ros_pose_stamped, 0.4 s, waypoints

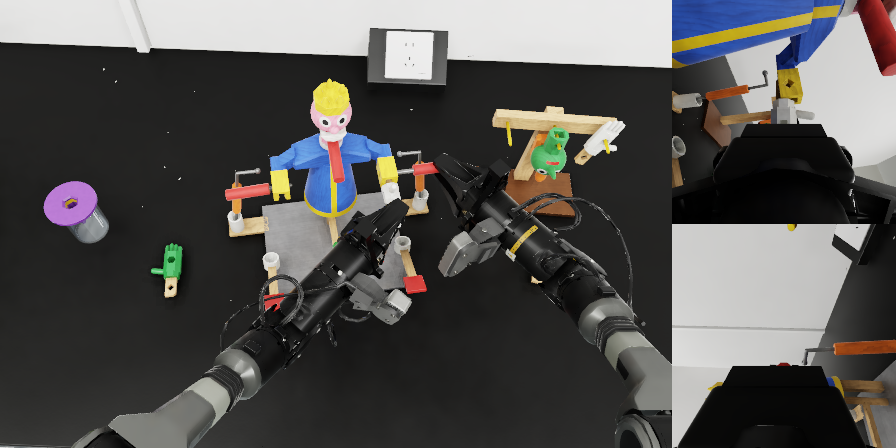R 579 -169 181, 79 62 5, 5 2 -100, 13. L 513 -101 170, 72 -69 8, -13 -1 99, 25. Camera 135 -4 824, 49 -2 -87, -3 -100 1
right_pose: {position: {x: 0.5788, y: -0.1693, z: 0.1808}, orientation: {x: -0.621, y: 0.299, z: -0.321, w: 0.650}}
right_gripper: {position: 0.0134}
left_pose: {position: {x: 0.5133, y: -0.1014, z: 0.1697}, orientation: {x: 0.635, y: 0.233, z: 0.322, w: 0.662}}
left_gripper: {position: 0.0254}

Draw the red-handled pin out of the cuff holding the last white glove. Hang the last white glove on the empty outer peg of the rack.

right_pose: {position: {x: 0.5794, y: -0.1707, z: 0.1789}, orientation: {x: -0.620, y: 0.300, z: -0.320, w: 0.650}}
right_gripper: {position: 0.0000}
left_gripper: {position: 0.0000}
